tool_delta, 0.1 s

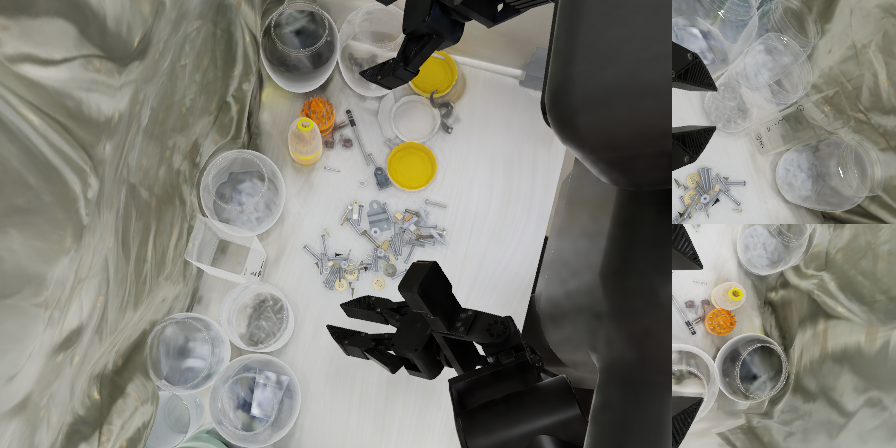R 41 781 416, -55 83 12, 16 -3 99, 103. L 11 880 52, -73 66 18, 51 34 79, 32. Camera 1049, 0 98 21, 100 0 0

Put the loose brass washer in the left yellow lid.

L494522508489491510498
